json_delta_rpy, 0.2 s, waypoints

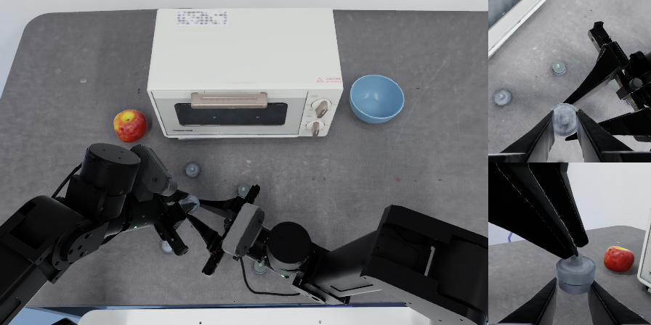R 231 108 135, 50 86 -2, 86 -50 0, 25. L 231 119 176, 38 -54 -75, -82 -57 -1, 19. Camera 5 23 779, 44 0 -90, -2 -100 -1

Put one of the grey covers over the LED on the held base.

{"right": {"grip": 0.00}, "left": {"position": {"x": -0.1, "y": 0.1, "z": -0.5}, "rotation": {"roll": 0.0, "pitch": 0.1, "yaw": 0.0}, "grip": 0.22}}
